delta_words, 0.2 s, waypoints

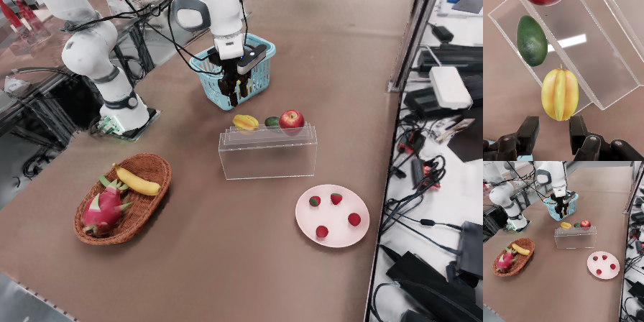R -84 566 777, 0 100 0, -61 0 -79, 35. Camera 739, -10 75 66, 99 13 0

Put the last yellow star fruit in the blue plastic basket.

R right 3 down 11 near 1 tipaway 0 close 1
